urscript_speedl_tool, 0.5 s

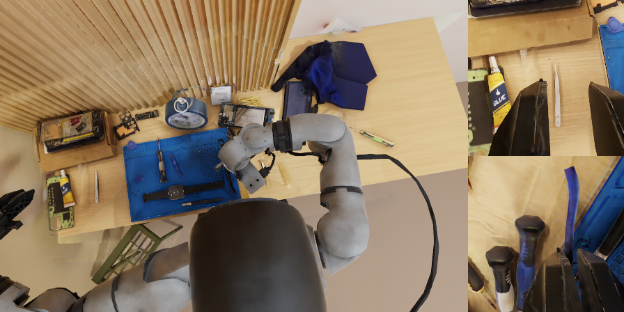R 8 660 84, 3 100 2, -79 3 -61, 5. L -436 500 1, 9 74 67, 99 -15 3, 20. Camera 704, 0 99 16, 100 0 0

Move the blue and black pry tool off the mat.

speedl(in_tool([0.071, -0.068, 0.028, -0.01, 0.01, 0.67]), a=5) # right
rq_move(255) # right
speedl(in_tool([0.000, 0.000, 0.000, 0.00, 0.00, 0.00]), a=5) # left
rq_move(191) # left
